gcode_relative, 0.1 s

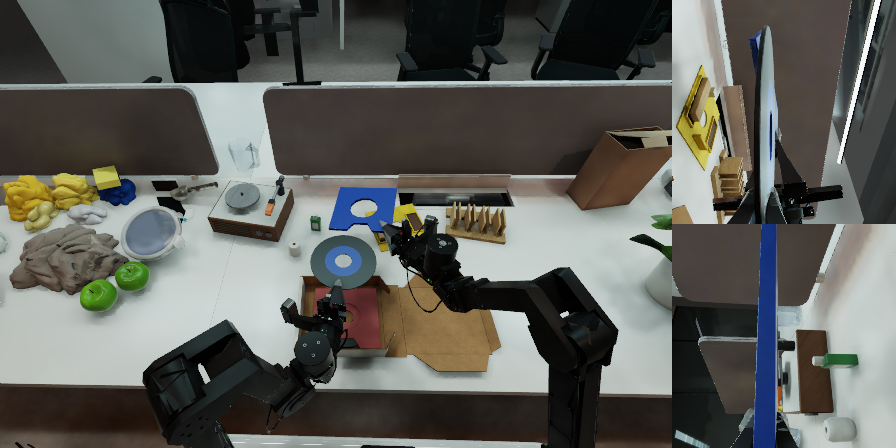R 502 -22 157, 81 57 -11, -4 -13 -99, 8. L 328 92 161, 99 -17 0, 0 1 100, 3. Camera -66 76 819, 66 3 -75, 2 -100 -2

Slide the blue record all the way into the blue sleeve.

T1 G91 G1 X-2.0 Y3.2 Z-0.2 A1.1 B-0.1 C-0.1 S0.0
T2 G91 G1 X0.0 Y0.0 Z0.0 A0.0 B0.0 C0.0 S0.0
